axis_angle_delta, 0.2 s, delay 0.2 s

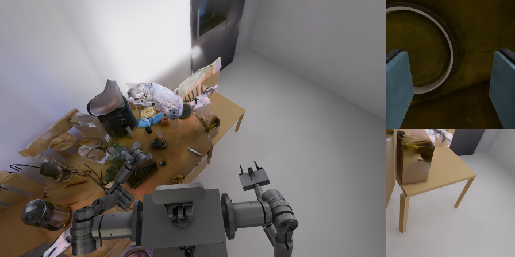R 310 -406 161, 93 1 -38, 14 -94 30, 82. L 385 266 65, 1 1 -100, 29 -96 -1, 46. Camera -88 -36 1335, 51 -3 -86, -8 -100 -1

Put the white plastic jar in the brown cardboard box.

right position: 0.0 -0.1 -0.2; rotation: -0.44 0.86 -0.25 0.1
left position: 8.8 3.7 4.8; rotation: -0.01 -0.23 -0.97 26.2; gripper: 4.6
